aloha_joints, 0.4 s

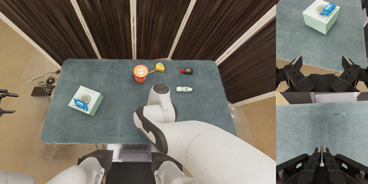R joints 25 -2 -7 -154 8 137 148, 321 -127 90, -27 1 -96, 2 100 0, 2. L joints 39 29 26 -95 -35 85 106, 358 665 217, 15 -63 -76, -97 -23 0, 85. Camera 228 -37 833, 35 1 -94, 4 -100 1
[0.685, 0.499, 0.462, -1.650, -0.614, 1.482, 1.853, 1.00, 0.445, -0.029, -0.121, -2.687, 0.136, 2.393, 2.590, 0.03]

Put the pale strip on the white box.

[0.685, 0.499, 0.462, -1.650, -0.614, 1.482, 1.853, 1.00, 0.448, -0.071, -0.122, -2.705, 0.115, 2.382, 2.616, 0.00]
